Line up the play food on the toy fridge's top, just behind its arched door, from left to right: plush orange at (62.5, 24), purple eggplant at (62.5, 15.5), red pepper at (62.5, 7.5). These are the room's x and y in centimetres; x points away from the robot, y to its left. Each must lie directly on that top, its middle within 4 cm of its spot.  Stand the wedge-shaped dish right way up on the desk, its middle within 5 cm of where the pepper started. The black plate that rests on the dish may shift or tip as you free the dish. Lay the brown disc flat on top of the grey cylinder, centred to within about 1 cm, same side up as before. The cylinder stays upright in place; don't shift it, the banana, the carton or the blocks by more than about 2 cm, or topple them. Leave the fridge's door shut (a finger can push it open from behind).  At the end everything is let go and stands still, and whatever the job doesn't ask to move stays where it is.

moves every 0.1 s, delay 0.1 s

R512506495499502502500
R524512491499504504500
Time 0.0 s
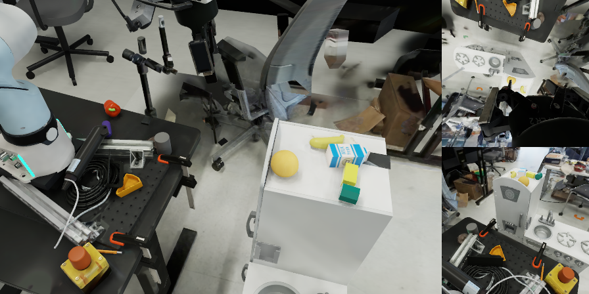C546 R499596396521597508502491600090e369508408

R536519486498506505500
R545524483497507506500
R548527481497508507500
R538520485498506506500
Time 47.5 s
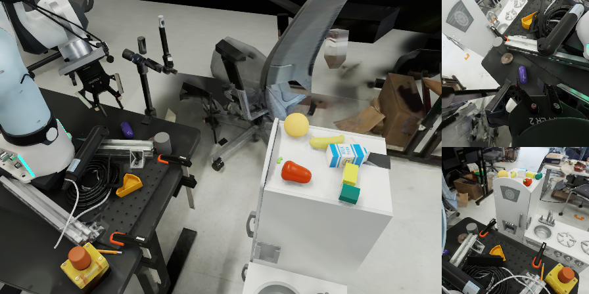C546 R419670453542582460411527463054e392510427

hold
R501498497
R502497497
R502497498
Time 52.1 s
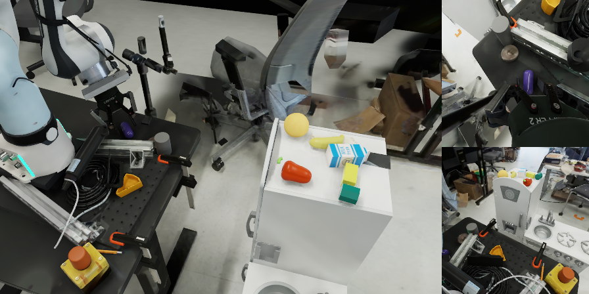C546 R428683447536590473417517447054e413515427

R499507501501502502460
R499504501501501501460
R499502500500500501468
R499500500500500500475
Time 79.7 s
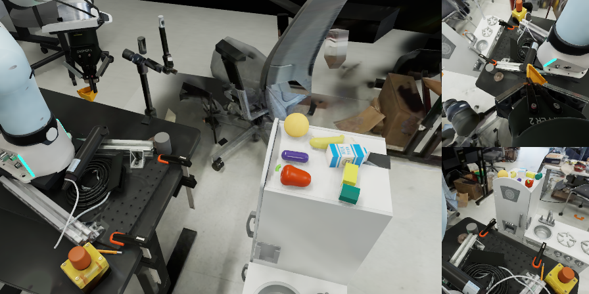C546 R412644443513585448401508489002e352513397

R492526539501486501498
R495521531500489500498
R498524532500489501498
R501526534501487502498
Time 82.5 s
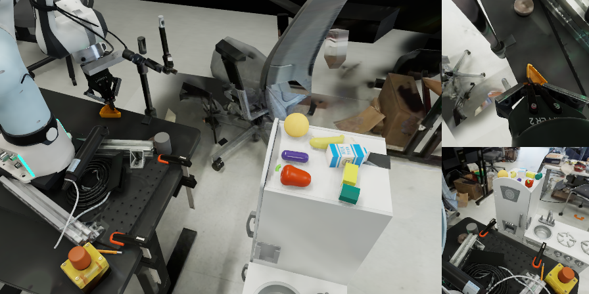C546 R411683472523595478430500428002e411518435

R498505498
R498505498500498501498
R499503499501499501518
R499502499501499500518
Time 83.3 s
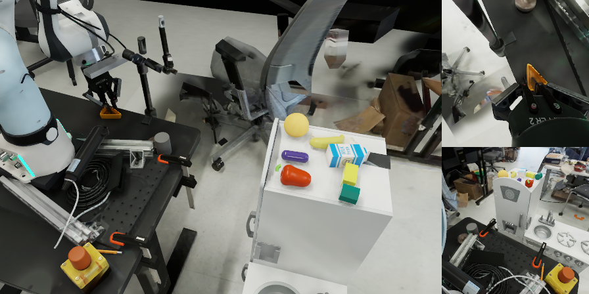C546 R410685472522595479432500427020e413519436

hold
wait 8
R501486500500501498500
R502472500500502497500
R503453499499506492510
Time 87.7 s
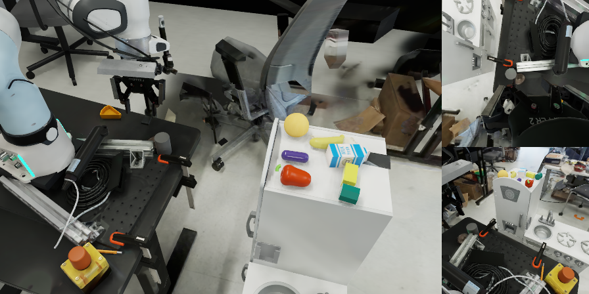C546 R447655430496598482401498511072e373507407

R511531506505497500500
R507525503503498501500
R506522503502498501500
R505518502
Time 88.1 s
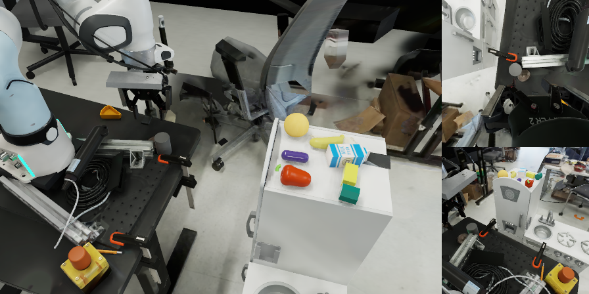C546 R451662433499599488400500509072e384507409

R505516502501498501500
R504515502
R503515502501499501500
R503515502
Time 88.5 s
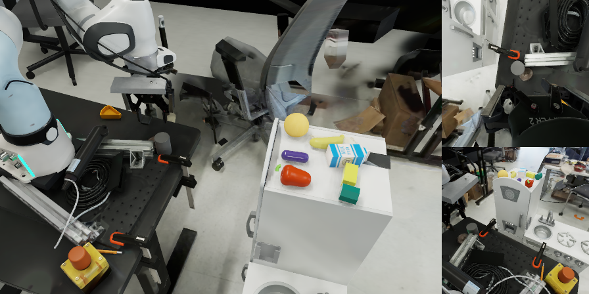C546 R452665434500600490400501507072e390507411

R503514502501500501500
R502512501
R500510500
R499508499
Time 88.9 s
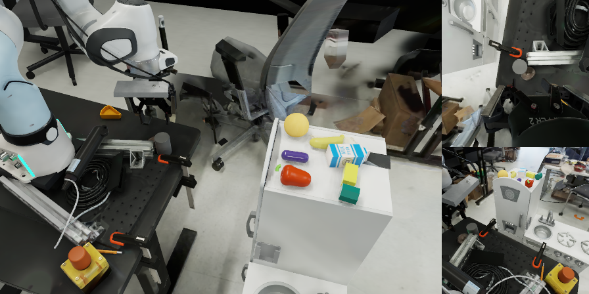C546 R454667435502600492400502506072e394508411

R498506499
R498505499
R498505499
R498505499
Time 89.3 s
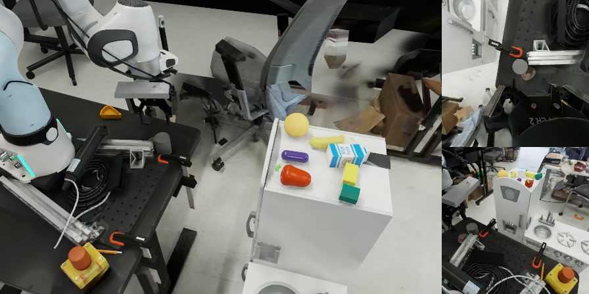C546 R454668436501600492400502506072e396508412

R498504499
R499502499
hold
hold
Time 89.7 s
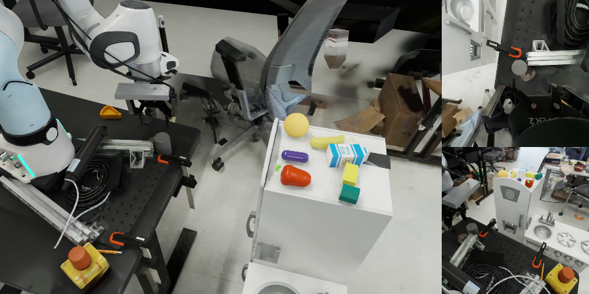C546 R454669435500600492400501507072e398508412

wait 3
R498502500501498500500
R497504501502497500500
R497507502503495500500
R496509502504494500500
R496511503505493500500
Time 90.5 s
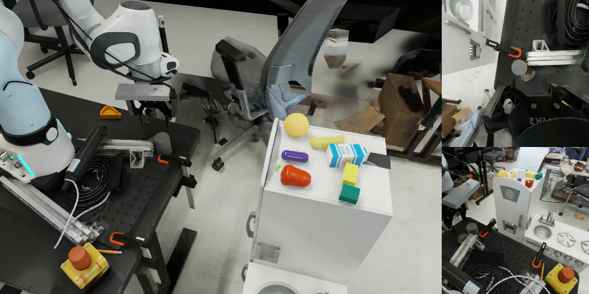C546 R453670436500600492400500506072e399509412

R495512502506493500500
R496510501505495500500
R496510500505495499500
R496510500505495499500
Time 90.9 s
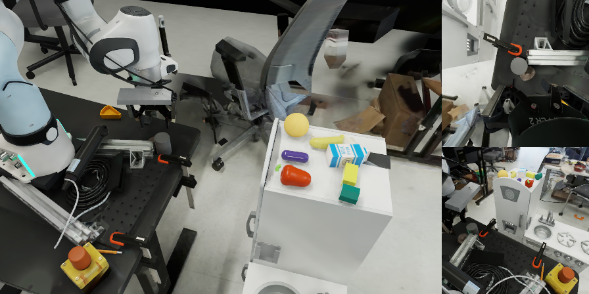C546 R453672437499600495400499501072e403509413

R496511500505494499500
R496510499504495499500
R496510500504495500500
R496511500504495500500
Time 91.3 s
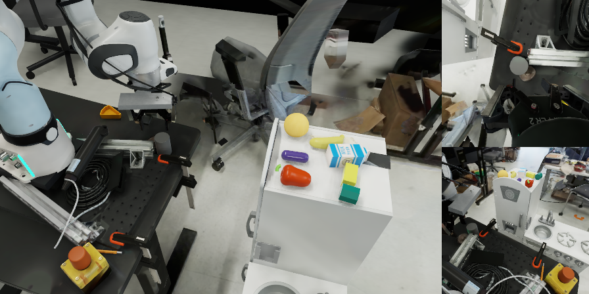C546 R452675437499600498400499498072e406510413

R497511499504495499500
R497512500504495499500
R497509500504495499500
R498510499504495499500
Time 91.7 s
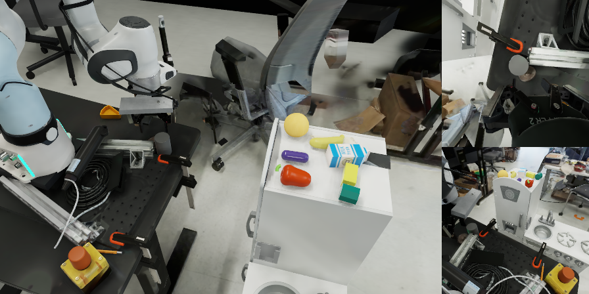C546 R452677437499600500400499495072e410512413

R499510498503495499500
R498510499503495499500
R498511500503495499500
R499512500503494499500
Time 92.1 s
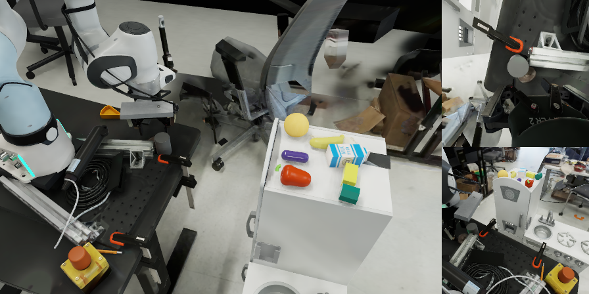C546 R451680437498600503400498493072e414513413

R500509500503495499500
R501510499502495499500
R502510499502495499500
R502511499502495499500
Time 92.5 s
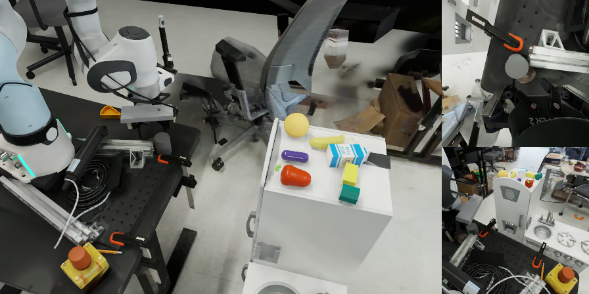C546 R450682438498600504401498490072e418515413

R502512500502495499500
R502511500502495499500
R502509500502496499500
R502507500502496499500
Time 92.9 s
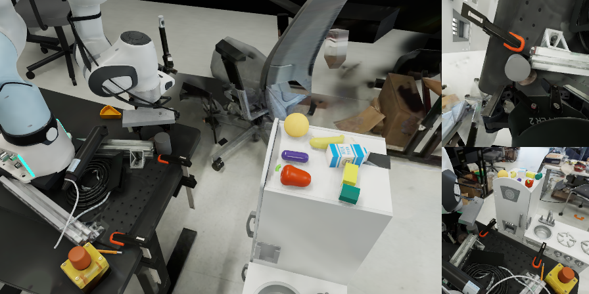C546 R450685438497600505401497488072e422517413

R502505500501496499500
R502503499501497498500
R502502498501497498500
R502502498501497498500
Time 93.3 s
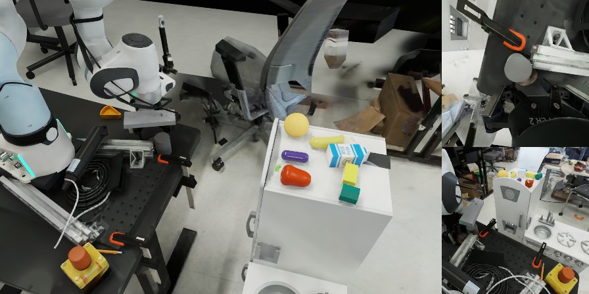C546 R450686438496600506401497488072e423518413

R502504498501496498500
R500506499501497499500
R499506499
R499505500
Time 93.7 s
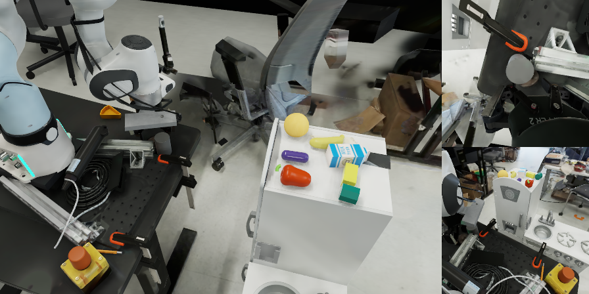C546 R450687438497600506401498485072e425519414

R501504500
R501503501
R501502501500498499460
R501501500500498499460
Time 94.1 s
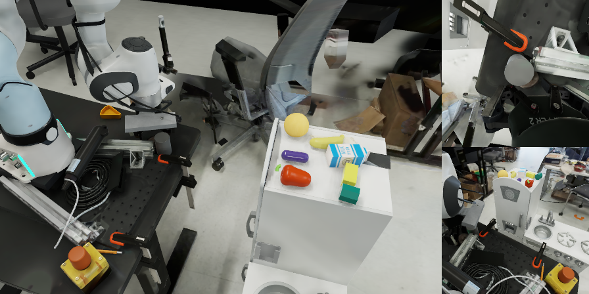C546 R450688438497600507401498485071e426520414

R501501500500499499460
R501500500500499500460
R497502499500499501460
R497502499500499501460
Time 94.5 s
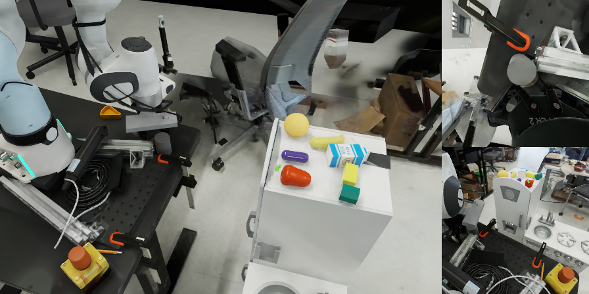C546 R451688438498600507401499485051e426520414

R497502499500499501460
R497502499
R497502499
R497502499
R497502499
R497502499
R497502499
R497502499
R497502499
R497502499
R497502499
R497502499
R497502499
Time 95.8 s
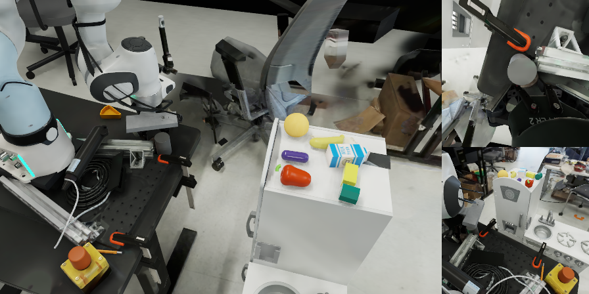C546 R451688438498600507401499484051e426520414

R494491500498503501490
R492481501497505501490
R492468501494510502490
R493457500493514502490
R498446498491517500490
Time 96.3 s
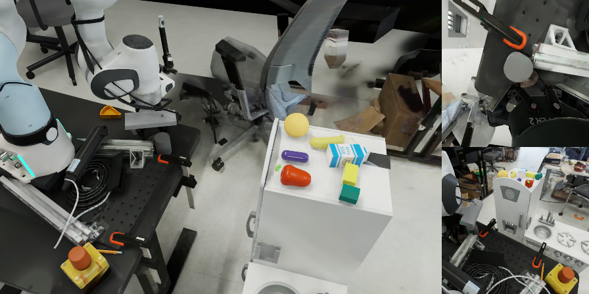C546 R449687439495600506401496485051e425519414

R500441493490519499490
R509439489491518497490
R511440483492518496490
R516454476497515495490
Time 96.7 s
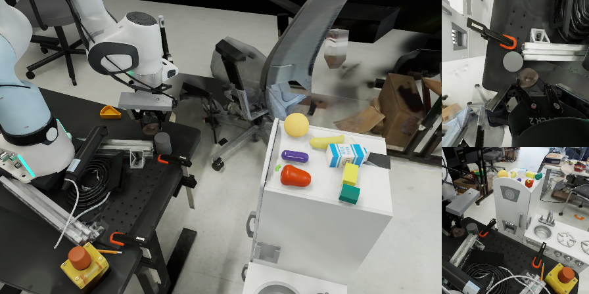C546 R449676440491600500400491500051e407511413

R518468474501512494490
R516481475503508495490
R512489479504506496490
R510496485503504497490
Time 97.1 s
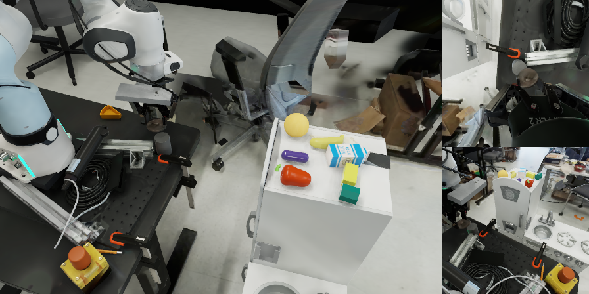C546 R454666434495600500401495512051e393508413

R509499490503503496490
R508501493503502496490
R507504495503502497490
R506505495502502497490
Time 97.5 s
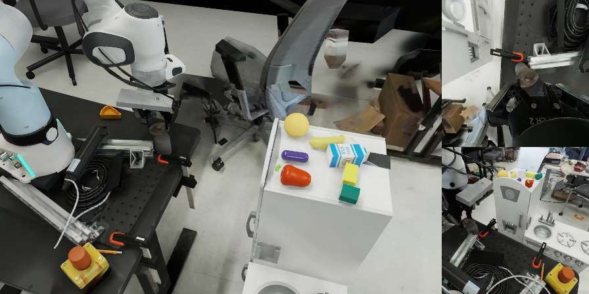C546 R457666430496600503401496514051e394508412

R507505495502502497490
R507505496502502497490
R506502497502502497490
R505500498501502498490
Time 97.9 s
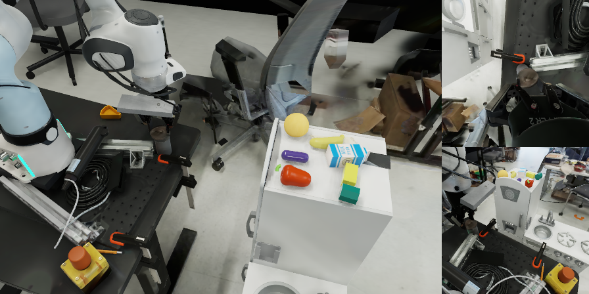C546 R458668429497600504401497515051e398508411

R505497499501502498490
R506496500501502498490
R506495500501502497490
R506495500501502497490
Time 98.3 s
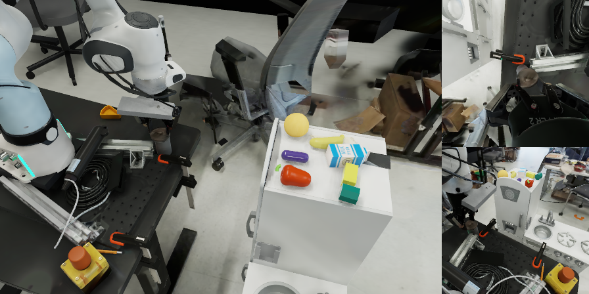C546 R457669428497600505401496515051e399508411

R505496500
R503496501
R501497501
R500497501
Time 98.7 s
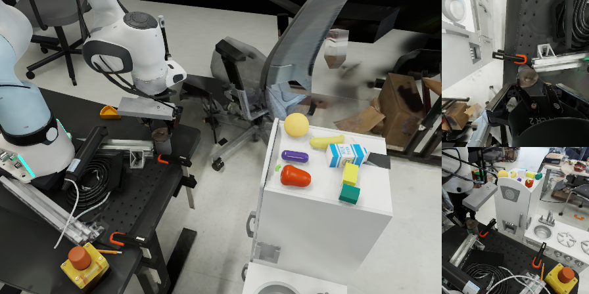C546 R459669428499600506401498517051e399508411

R500497501
R500497501
R499498500
hold
